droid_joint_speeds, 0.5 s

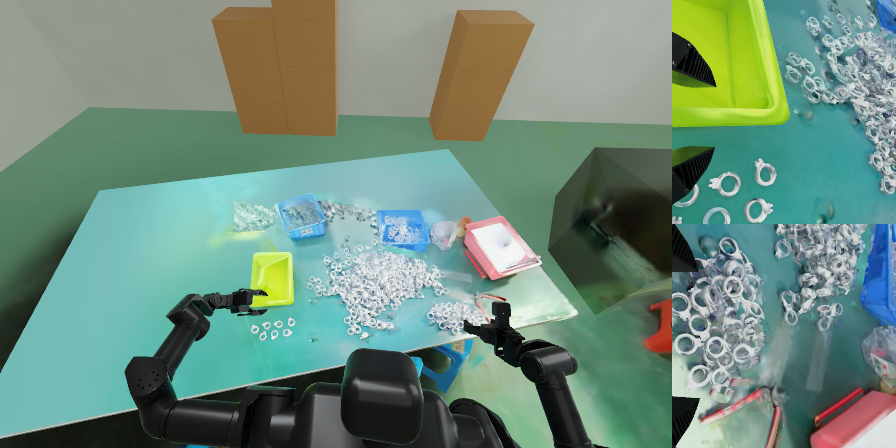R joints 28 -55 -42 -127 -82 68 -16, 406 -436 127, 67 6 -74, 9 -100 0, 94. L joints -15 89 -33 -88 29 -20 -49, 437 410 108, 36 -57 -74, -93 -12 -36, 51. Camera -60 77 1196, 66 4 -75, 6 -100 0

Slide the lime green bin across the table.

[0.00, 0.00, 0.00, 0.00, 0.00, 0.00, 0.00, 0.00, -0.06, -0.22, 0.02, 0.16, -0.16, 0.00, -0.08, 0.45]
